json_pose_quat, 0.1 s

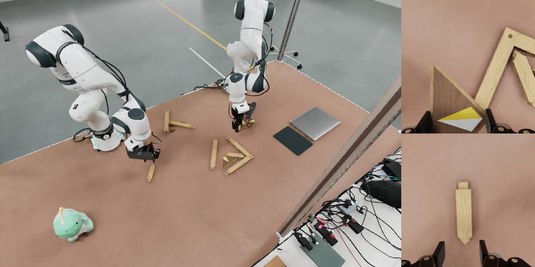R 323 -373 102, 0 0 -100, -60 -80 0, 45. L 402 188 120, 16 9 -98, 51 -86 1, 65. Camera 1061 -512 1104, -56 36 -75, 53 85 1
{"right": {"position": [0.323, -0.373, 0.102], "rotation": [0.000, -0.950, 0.314, 0.001], "gripper": 0.045}, "left": {"position": [0.402, 0.188, 0.120], "rotation": [0.021, -0.960, -0.263, -0.090], "gripper": 0.065}}

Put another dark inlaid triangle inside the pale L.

{"right": {"position": [0.323, -0.374, 0.102]}, "left": {"position": [0.423, 0.101, 0.091], "rotation": [-0.032, -0.988, -0.088, -0.126], "gripper": 0.025}}
